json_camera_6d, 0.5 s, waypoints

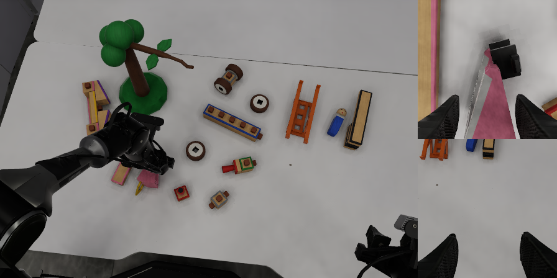R 311 170 586, 13 -27 95, 97 22 -7, 49. L -149 64 840, 2 35 94, 97 21 -10, 46. Camera 870, 0 -35 -94
{"right": {"position": [0.311, 0.170, 0.586], "rotation": [0.194, -0.936, -0.292, 0.972, 0.224, -0.072], "gripper": 0.049}, "left": {"position": [-0.149, 0.064, 0.840], "rotation": [0.229, -0.913, 0.338, 0.973, 0.209, -0.095], "gripper": 0.046}}

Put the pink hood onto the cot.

{"right": {"position": [0.311, 0.170, 0.587], "rotation": [0.195, -0.936, -0.293, 0.972, 0.225, -0.071], "gripper": 0.049}, "left": {"position": [-0.144, 0.064, 0.840], "rotation": [0.255, -0.904, 0.343, 0.967, 0.232, -0.107], "gripper": 0.028}}
